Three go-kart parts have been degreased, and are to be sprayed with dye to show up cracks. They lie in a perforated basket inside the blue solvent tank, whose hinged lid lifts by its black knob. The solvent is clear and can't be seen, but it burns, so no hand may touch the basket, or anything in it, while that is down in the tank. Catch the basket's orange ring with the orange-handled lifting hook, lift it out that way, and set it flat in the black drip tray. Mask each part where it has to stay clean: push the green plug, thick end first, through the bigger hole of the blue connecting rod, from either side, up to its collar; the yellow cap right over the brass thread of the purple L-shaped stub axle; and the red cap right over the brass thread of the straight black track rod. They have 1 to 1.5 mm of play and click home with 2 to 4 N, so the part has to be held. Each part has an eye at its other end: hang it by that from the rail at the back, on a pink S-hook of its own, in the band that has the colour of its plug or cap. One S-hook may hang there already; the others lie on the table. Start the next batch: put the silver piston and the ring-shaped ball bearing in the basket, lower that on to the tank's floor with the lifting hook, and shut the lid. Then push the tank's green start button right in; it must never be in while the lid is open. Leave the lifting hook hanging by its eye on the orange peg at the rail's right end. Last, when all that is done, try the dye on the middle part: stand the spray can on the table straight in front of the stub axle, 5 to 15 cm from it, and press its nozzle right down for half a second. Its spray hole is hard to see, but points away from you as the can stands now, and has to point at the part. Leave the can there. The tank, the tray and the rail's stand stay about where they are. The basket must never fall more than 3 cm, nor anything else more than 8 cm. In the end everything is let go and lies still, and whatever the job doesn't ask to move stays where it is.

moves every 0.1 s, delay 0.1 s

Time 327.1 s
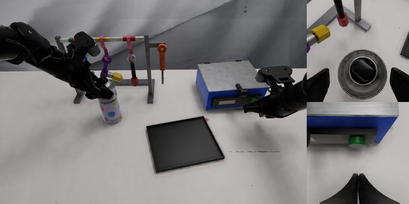C543 R574611356497586550600499507000 L460585364544581540563504422076

L489463490496500501494
L496468496497500501470
L500475498498500501472
L504487502498499501460
L507495504497499501463
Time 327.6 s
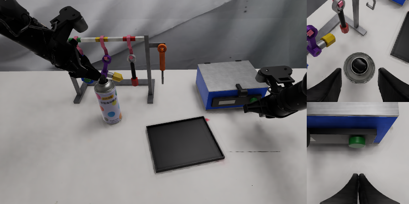C543 R574611356497586550600499507000 L459572363544581539563503422032

L507501503497500501477
L506508502497500501486
L504513502496500501491
L504514503497500501500
L505514504497499501500
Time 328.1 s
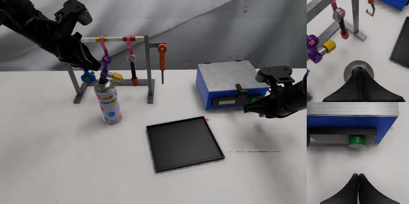C543 R574611356497586550600499507000 L462571365545581538562502422000

L505513504
L505512506
L502510506
L500508504
L499507503
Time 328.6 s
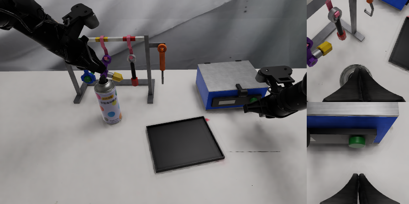C543 R574611356497586550600499507000 L464573365545582537562501422000

L498506503
L498506503
L498506503
L498506502
L499504501
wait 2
